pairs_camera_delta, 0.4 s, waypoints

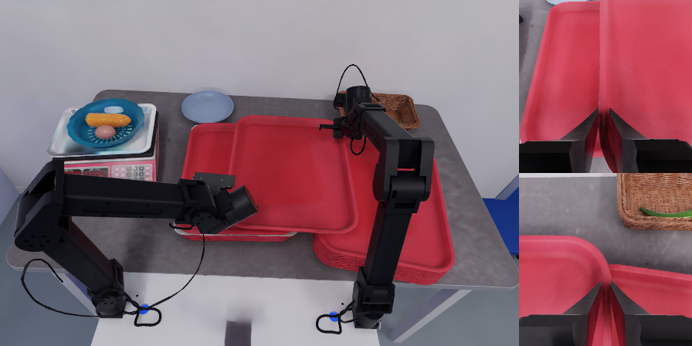R 263 -126 1053, 1 5 100, 100 7 -2, 12. L -88 75 856, 3 -11 99, 100 7 -2, 12. Camera 840, 4 -65 -76

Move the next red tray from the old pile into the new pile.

R: position x=+157 y=+33 z=-37 rotation rx=+1.4 ry=+2.8 rz=+3.9 grip=-12 | L: position x=+131 y=+7 z=-12 rotation rx=+1.5 ry=+2.6 rz=+4.0 grip=-12
